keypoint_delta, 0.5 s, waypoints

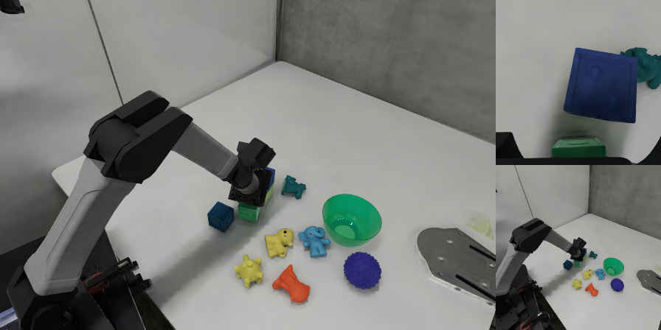R 8 668 550, 17 81 56, 95 1 -30, 45. Camera 718, 0 69 73, 100 0 0

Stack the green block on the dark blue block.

R499392501558491497471489524
